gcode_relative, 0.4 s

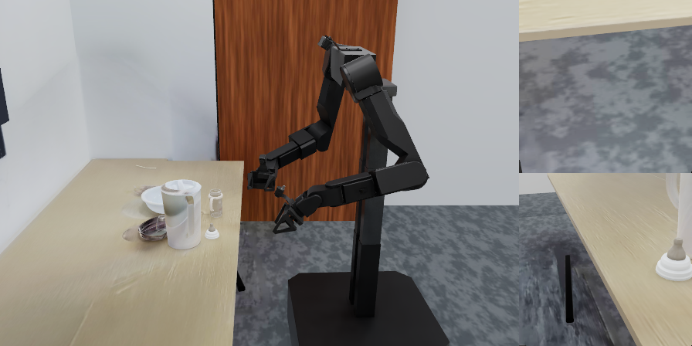R 462 35 101, 31 95 -4, 95 -31 0, 66. L 404 344 84, 73 -11 -67, -15 -99 0, 69. Base. Camera 526 1905 846, -4 -94 -34, -100 4 0

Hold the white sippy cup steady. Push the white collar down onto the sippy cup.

T1 G91 G1 X0.0 Y0.0 Z0.0 A0.0 B0.0 C0.0 S66.8
T2 G91 G1 X0.0 Y0.0 Z0.0 A0.0 B0.0 C0.0 S70.7
M100 (base) 18.2 -7.9 -0.4
